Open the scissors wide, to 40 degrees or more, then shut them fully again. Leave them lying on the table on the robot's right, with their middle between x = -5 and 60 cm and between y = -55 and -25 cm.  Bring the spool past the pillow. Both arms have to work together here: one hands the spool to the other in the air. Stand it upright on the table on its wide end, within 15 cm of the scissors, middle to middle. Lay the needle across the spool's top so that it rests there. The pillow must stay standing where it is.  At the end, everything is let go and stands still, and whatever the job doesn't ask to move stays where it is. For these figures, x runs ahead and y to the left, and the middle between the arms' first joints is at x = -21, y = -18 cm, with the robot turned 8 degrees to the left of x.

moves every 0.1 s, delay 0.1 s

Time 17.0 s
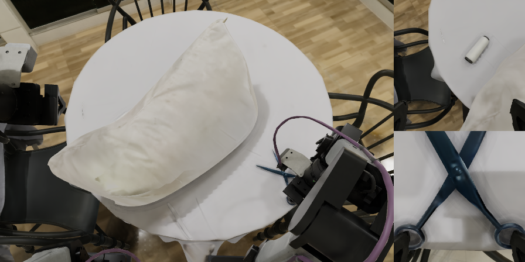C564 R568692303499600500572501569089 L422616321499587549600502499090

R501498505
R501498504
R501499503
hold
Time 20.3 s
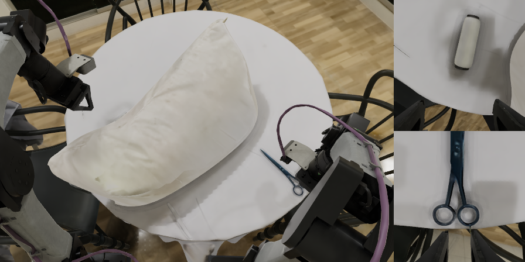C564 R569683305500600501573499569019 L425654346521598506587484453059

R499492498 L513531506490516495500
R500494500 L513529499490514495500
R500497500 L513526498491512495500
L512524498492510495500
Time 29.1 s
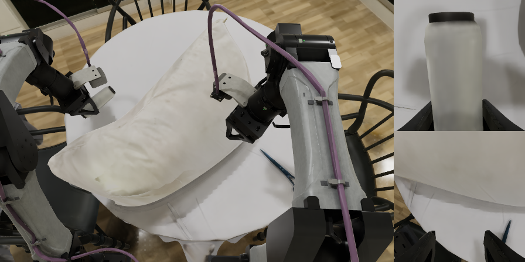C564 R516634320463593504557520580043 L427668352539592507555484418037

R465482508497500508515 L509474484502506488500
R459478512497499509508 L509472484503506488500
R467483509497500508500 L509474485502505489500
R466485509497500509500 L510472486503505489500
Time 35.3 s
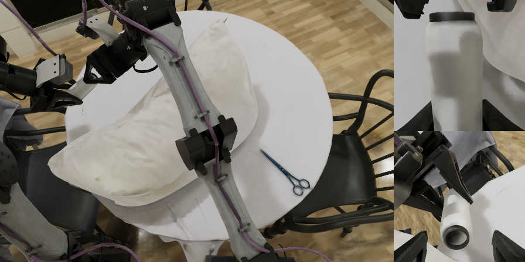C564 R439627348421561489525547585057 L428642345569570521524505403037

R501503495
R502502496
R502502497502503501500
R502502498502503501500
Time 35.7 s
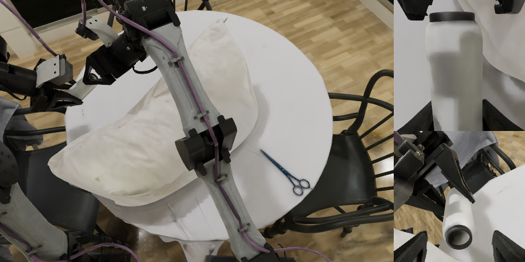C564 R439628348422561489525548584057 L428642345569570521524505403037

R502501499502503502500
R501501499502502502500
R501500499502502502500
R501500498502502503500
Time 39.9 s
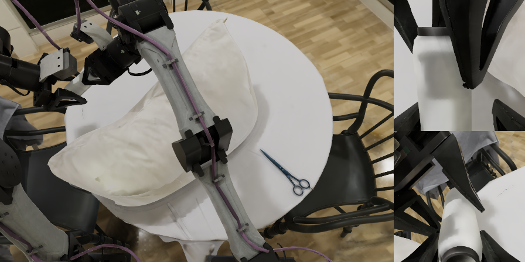C564 R436630347423562488525547585033 L432639346570569520524504403058

R524479499 L471497498499497502500
R523468500504500502500 L472497498498497502500
R527449499511500504500 L478507499494495503500
R531445495512500503500 L487519500489493503500
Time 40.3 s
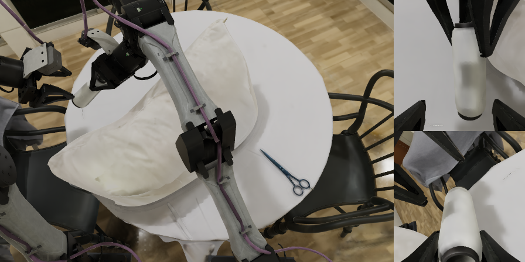C564 R440632346426565484528552581033 L425634346567569526529508405058

R535449489509500500500 L488523502486490504500
R528463489506500499500 L489522502488491504500
R530467484505501497500 L488523505488490504500
R532470479505501495500 L488524506488488505500
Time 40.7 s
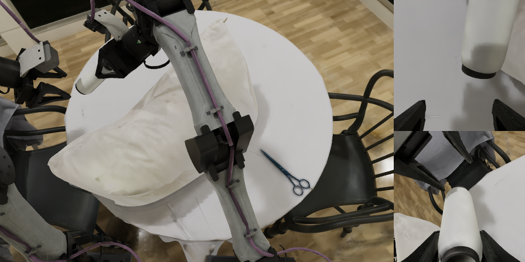C564 R447620345424564491528545584033 L423635346564572527537502407058

R537466474506502494500 L488526507487486505500
R531467479507502496500 L490524505489489505500
R532468478508502496500 L490522506489488505500
R534475476508502495500 L491521507490487506500
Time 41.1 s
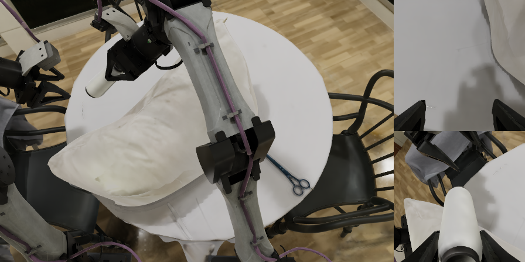C564 R455614339428569493532542585033 L420638348560575528547495412058

R539481472507502494500 L491522508489486506500
R531481480508502496500 L492519506491489505500
R531479482511502497500 L491517507492488506500
R532484480511502496500 L491518507491487506500
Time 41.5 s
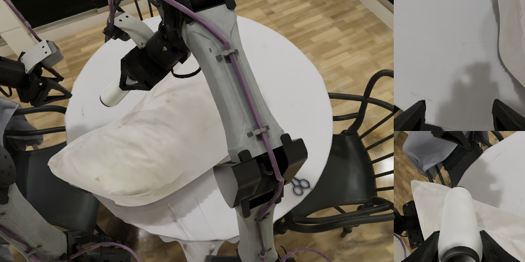C564 R465610331432573496536538585033 L419641350555579528557489419058

R538489475509502494500 L491519508490486507500
R531487482509502495500 L492516506492489506500
R532488482509501495500 L491517506492488507500
R534496479507501493500 L490519507491487507500
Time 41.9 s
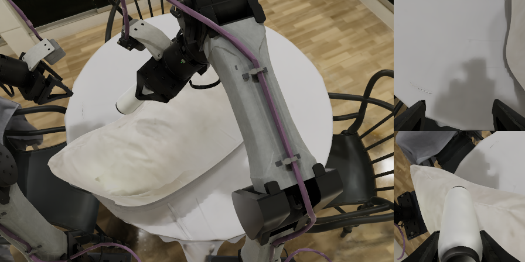C564 R473608324436576502540531586033 L417643351550582528567485427058

R541501474506502491500 L490520508490485508500
R533498479506501493500 L492518506492489507500
R533500478506501493500 L491520507491488507495
R535506478505500492500 L489522507490487507495
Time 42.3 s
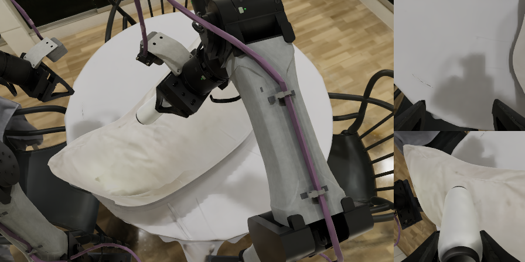C564 R483609318441580507544525586033 L416645353543586528575483436057

R540513476504501489500 L489524508489485508500
R532507482504500492500 L489522508491488507500
R530510482504499491500 L489524509491488507495
R532516482502498490500 L488525510491487507495
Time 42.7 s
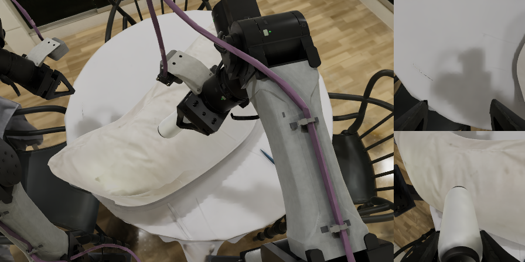C564 R492613313448585509547520586033 L415647353537589526582481447053

R537523479501499488500 L488526511491485508494
R530515485502499491500 L489522511493488508500
R529516486502498491500 L488522511493487508492
R529519487502498490500 L488524510492486508494
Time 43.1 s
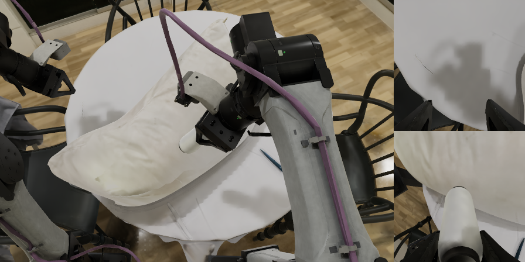C564 R501620308456589508549517586033 L414650354532592524589480458045

R534527485501498488500 L487526511491485508500
R527519488502498491500 L489523510493488508500
R527519491503497490500 L488522511493488508495
R527522492503497490500 L488521511493486508495
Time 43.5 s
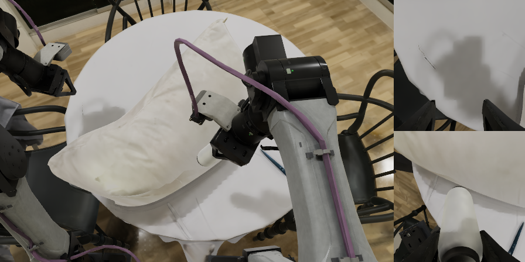C564 R509628305464593506550513586033 L413654355526594520593480470040

R532529490501498488500 L488523511492485509495
R526521492501498490500 L489522509493488508500
R526521494502498490500 L489522509493487508490
R527523494502497489500 L488522509493486508490
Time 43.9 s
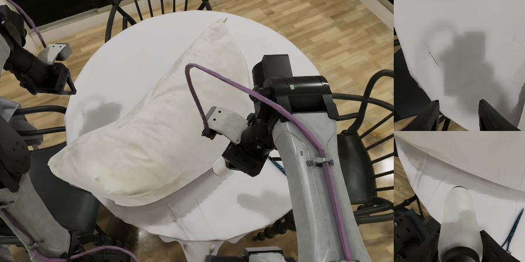C564 R516637303473596505550510586033 L412657356521596517597482483032

R531530490501498488500 L488523510492484509491
R525521493501498490500 L490521509493488508500
R524522494501497490500 L490522508493487508500
R524525494501497490500 L489523506492486508500
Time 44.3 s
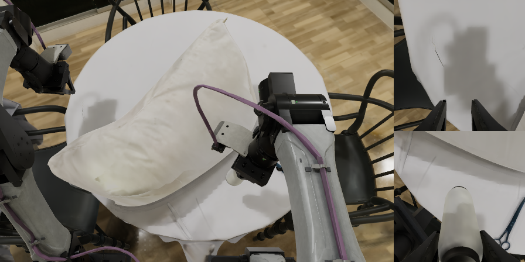C564 R523647301482598503550506586033 L411659358516598514599485496022

R528533490500498488500 L489525506491484509500
R522522492501498491500 L490522505492488508500
R518523496502498492500 L490526504491485509500
R516526497503498493500 L489528504490483510500
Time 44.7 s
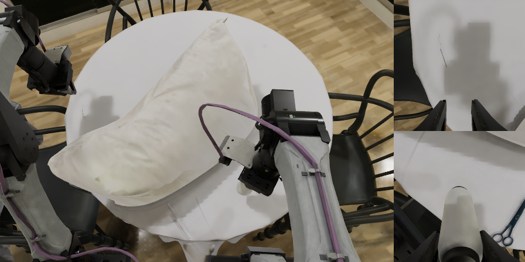C564 R529657298490599501550504587033 L410663359511599510599488509022

R513525496501498494500 L489527504491484509500
R511521497501499496500 L490534503491485509500
R508514502503499497500 L490537502492486509500
R506514500502499498500 L490538502493487510500
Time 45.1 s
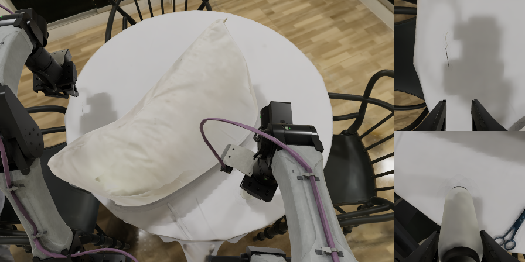C564 R531665297494600501549502587033 L409668360507600504597492523022

R505510499 L490534502494490509500
R505504499 L491534501495494508500
R505501499 L491532500496496506500
R505500497 L492532499496498506500
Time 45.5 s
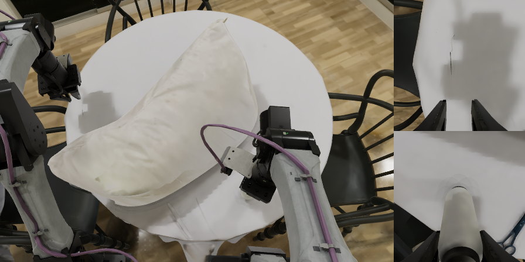C564 R531668298494600504548500588033 L409673361504600502595496532022

R504500495 L493532499496499506500
R504500494 L493531499496499506500
R504500494 L493530499496499505500
R504500494 L493530498496499505500
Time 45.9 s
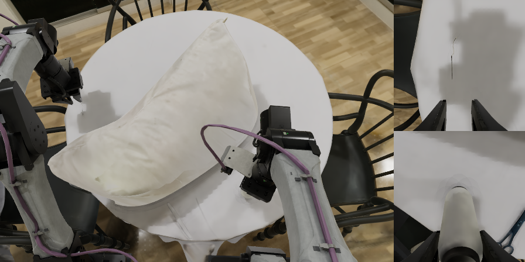C564 R531668298494600504548499588033 L409676361504600502594496533022

R502500495 L493528498496499505500
R501500495 L494526498496500505500
R500499496 L493523498496500505500
R500499498 L493521497496500505500
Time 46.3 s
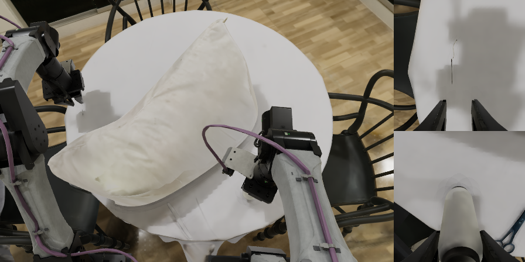C564 R532669297495600503548500588033 L409678361504600502594496534022

L494521497496500505500
L494521497496500505500
L494521496496500505500
L495518496496500505500
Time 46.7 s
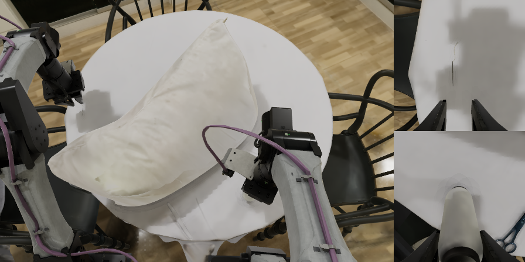C564 R532669297495600502548500588033 L408680361502600501594497534022

L496511498498500503500
L497503501
L498499501
hold
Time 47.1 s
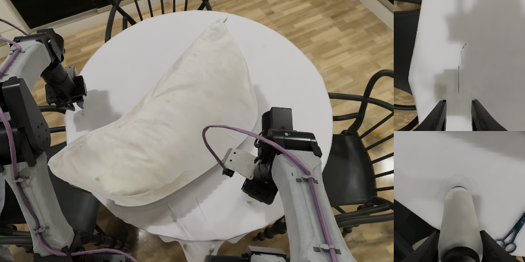C564 R532669297495600502548500588033 L407684360499600498594501534022

hold
L500498499
L500497500
L500497500
L500497500
L500498500
L500497500
L500497500
R500503501 L501498500
R500506501 L501498500
R500506501 L500498500
R500509500 L500498500
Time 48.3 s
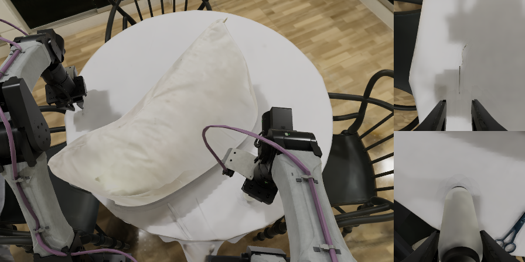C564 R532669297495600503548500588033 L407684360499600498594502534022

R500511499 L500498500
R500512499 L500498500
R499511500 L500498501
R499510501 L500498501
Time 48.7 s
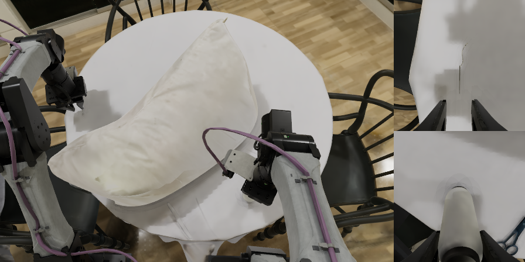C564 R532670297495600503548500588033 L407684360499600498594502534022

R499509501 L500498501
R499508500 L500498501
R499507500 L500498501
R499507499 L500498501
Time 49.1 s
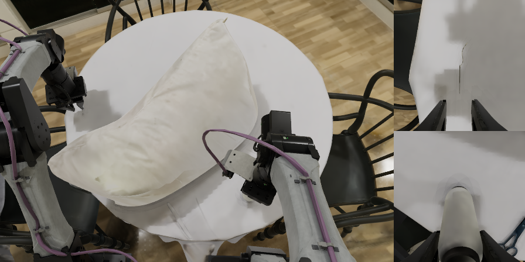C564 R532671297496600504548499588033 L407684360499600498594502534022

R499507499 L499498501
R499507498 L499498501
R499505499 L500498501
R500503500 L500498501
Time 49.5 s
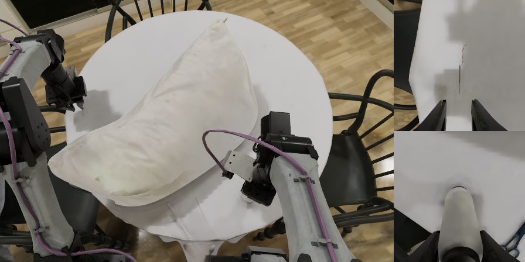C564 R532672297495600503548499588033 L407684360499600498594502534022

R500502500 L500498501
L500498501
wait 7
R500502499499500500525
R500501500499500500525
R500500499500500500515
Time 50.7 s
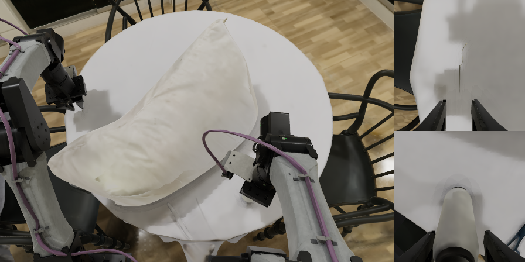C564 R532673297495600502548500588050 L407684360499600498594502534022

R500497500
R500496500
R500496500
R500482500
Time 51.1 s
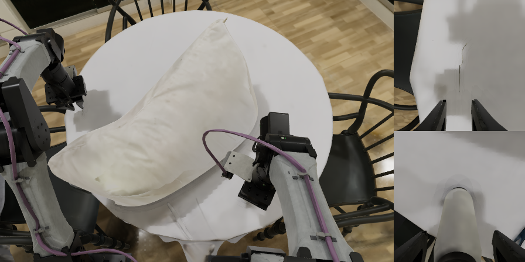C564 R532674297495600502548500588057 L407684360499600498594502534022

R500469501
R505453501500505500500
R510445500500510500500
R518456493498517501500
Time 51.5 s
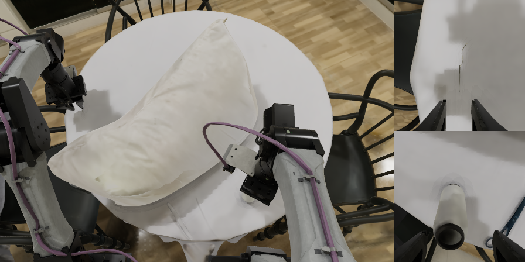C564 R533664299496600506549497587057 L407684360499600498594502534021

R522471488497522501500
R523485486496524502500
R522489489497525502500
R524489494499525501500
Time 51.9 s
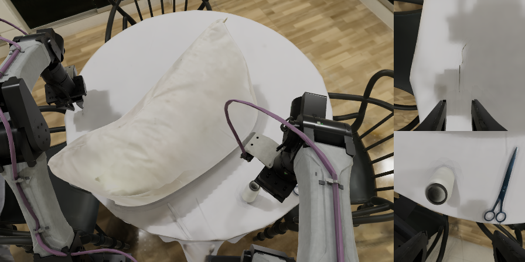C564 R541655298497600507567497574057 L407684360499600498594502534021

R525489496501525501500
R526491497501525501500
R526492497501525501500
R526492498501525501500
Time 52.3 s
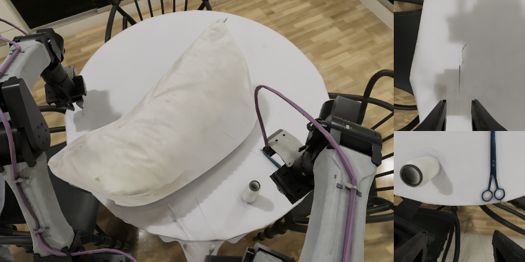C564 R550653297499600508584497554057 L407684360499600498594502534021

R527492499501526502500
R529492499501526502500
R529491500502526502500
R529491500502525502500
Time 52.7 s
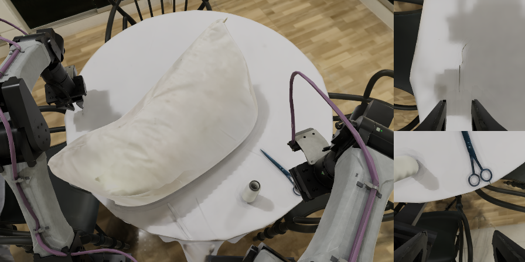C564 R560651296501600509595496530057 L407684360499600498594502534021

R529491500503525502500
R530492500503525502500
R530492500503526502500
R531492500503526501500
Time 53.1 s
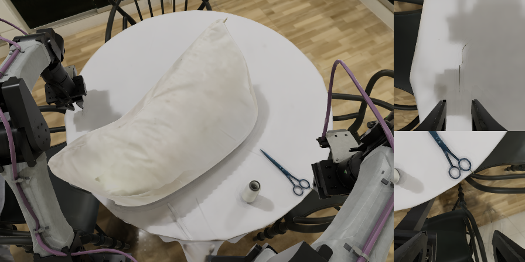C564 R570649295503599511600497505057 L407684360499600498594502534021

R531492500503526501500
R522494501503518501500
R520495502503517501500
R519495502503516501500
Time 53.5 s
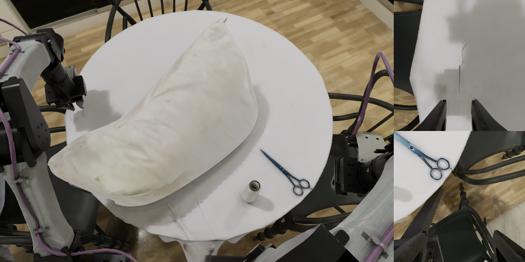C564 R578648293505599511598497482057 L407684360499600498594502534021

R521495502503516500500
R517495503503513500500
R514496503503511500500
R514496504503510500500
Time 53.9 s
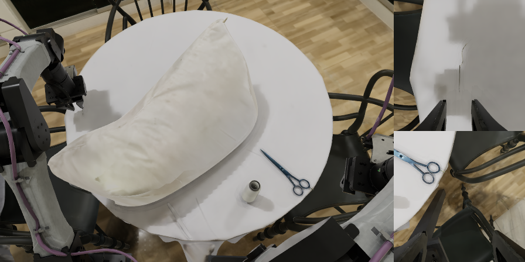C564 R583647293505599511595498470057 L407684360499600498594502534021

R515496503503509500500
R515496504503509500500
R515496503503509499500
R514496504503509499500
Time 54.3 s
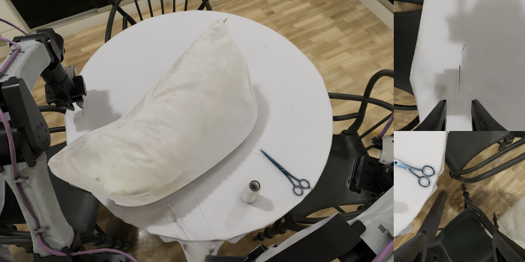C564 R586646292506599512593499462057 L407684360499600498594502534021

R512497504503507499500
R510497505502505499500
R508497505502503499500
R507497505502502499500
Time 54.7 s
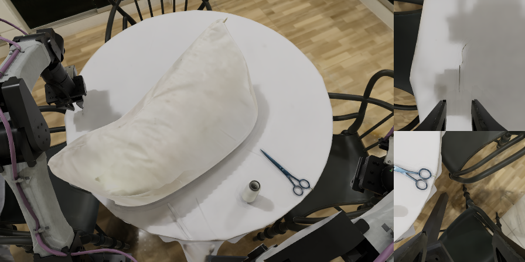C564 R587646292507599512590499457057 L407684360499600498594502534021

R507497505
R507498505
R506498504
R503499503
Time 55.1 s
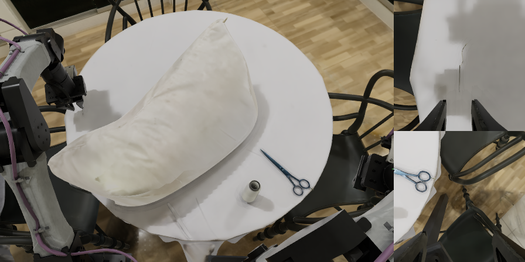C564 R588646293507599513590499457057 L407684360499600498594502534021

R501499502
R501500501
hold
hold
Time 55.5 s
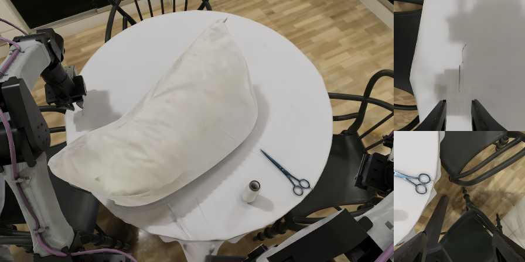C564 R589646293507599513590499456057 L407684360499600498594502534021

L500506500
L501512501
L501515501
L501518500
L502521498
L502521497
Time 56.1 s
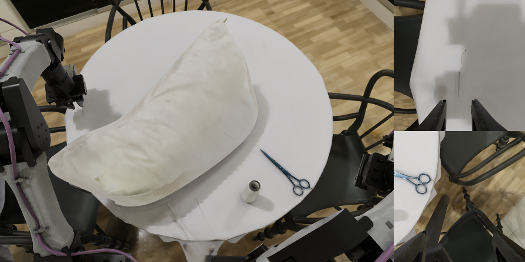C564 R589646293507599513590499456057 L407684362498600501594501534021

L502522496497500500500
L503525495496500500500
L503527494496500500500
L503526493496500499500
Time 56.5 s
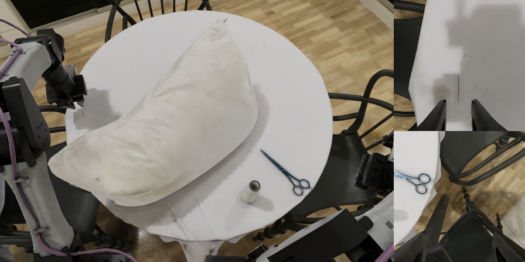C564 R589646293507599513590499456057 L406685362498600502594501534021

L504524493495500499500
L504522493495501499500
L503521494495501499500
L503521494495501499500
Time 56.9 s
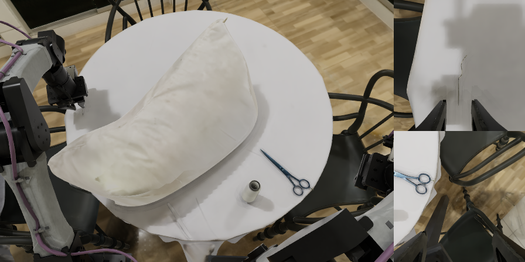C564 R589646293507599513590499456057 L407686362498600502594501535021

L503521494495501499500
L503518495496501499500
L503511496
L502504498
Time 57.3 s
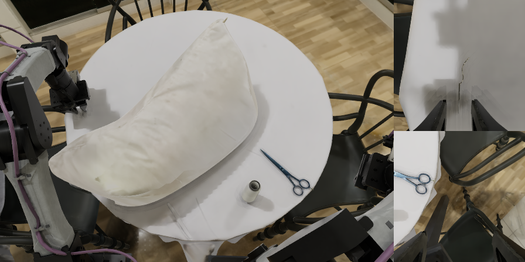C564 R589646293507599513590499456057 L407691361499600498594501534021

hold
hold
hold
hold
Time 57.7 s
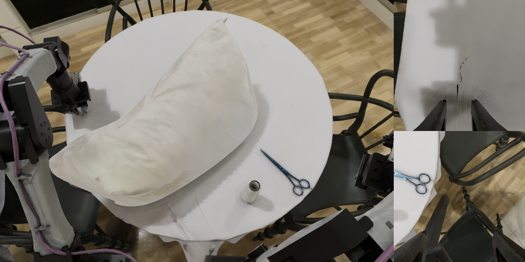C564 R589646293507599513590499456057 L407692361499600498594502534021

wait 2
L500500499
L500502497
L500502498
L500502500
L500501501
L500503501
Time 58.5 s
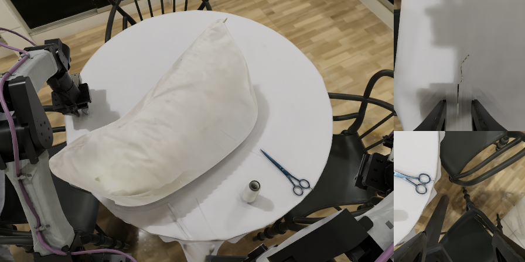C564 R589646293507599513590499456057 L407693360499600497594502534021

L500504501
L500505501
L500505500
L500505500
L500505499
L500505500
L500505499
L500505499
L500505499
L500505499
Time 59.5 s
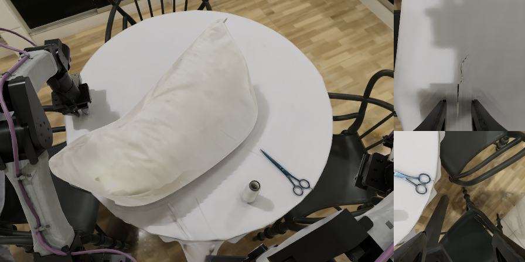C564 R589646293507599513590499456057 L407693360499600498594502534021

L500505500
L500505499
L500505499
L500505499
L500505499
L500503499500500500494
L500500500500500500494
L500500500500500500482
L500500500500500500485
